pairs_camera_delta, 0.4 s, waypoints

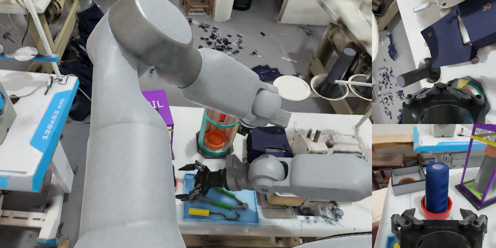R -34 188 893, -86 17 48, 20 -76 62, 95. L 202 -2 926, 13 15 98, -33 94 -10, 0. Camera 854, 8 -63 -78

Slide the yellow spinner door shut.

R: position x=-32 y=+9 z=+19 rotation rx=+0.1 ry=+0.0 rz=-0.1 grip=+1 | L: position x=+0 y=+0 z=+0 rotation rx=-0.1 ry=+0.1 rz=+0.1
